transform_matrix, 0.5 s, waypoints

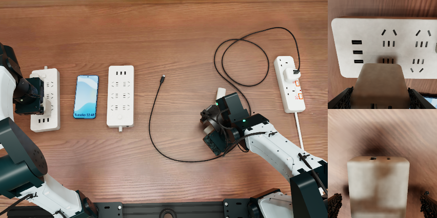R 230 -155 20, 14 13 -98, 64 -77 -1, 75. L 326 396 92, 1 0 -100, 100 9 1, 47. Camera 47 29 905, 30 -1 -95, -3 -100 0
right matrix: 0.758 0.637 0.142 0.230 0.624 -0.771 0.128 -0.155 0.191 -0.009 -0.982 0.020; gripper: 0.075
left matrix: -0.088 0.996 0.006 0.326 0.996 0.088 0.005 0.396 0.004 0.007 -1.000 0.092; gripper: 0.047

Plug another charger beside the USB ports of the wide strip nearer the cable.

right matrix: 0.765 0.629 0.136 0.229 0.616 -0.777 0.127 -0.154 0.186 -0.014 -0.983 0.018; gripper: 0.076
left matrix: -0.083 0.996 0.017 0.330 0.996 0.083 0.014 0.399 0.012 0.018 -1.000 0.094; gripper: 0.004
